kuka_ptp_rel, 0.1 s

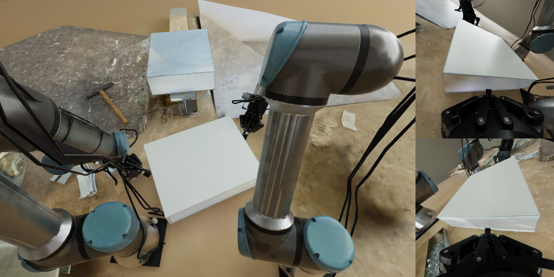R joints 84 -57 97 -82 -74 47, 424 -95 31, -68 34 -64, 69 60 -41, 0. L joints 107 -84 147 -126 -134 -86, 231 276 30, -10 -76 -64, -88 -23 41, 0. Camera -111 -8 766, 58 7 -81, 8 -100 -3

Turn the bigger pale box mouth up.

R: PTP_REL {A1 0.01, A2 0.07, A3 0.04, A4 -0.11, A5 0.01, A6 0.01}
R: GRIP(0.1)
L: PTP_REL {A1 -0.03, A2 0.23, A3 0.05, A4 -0.31, A5 -0.01, A6 -0.04}
L: GRIP(0.5)
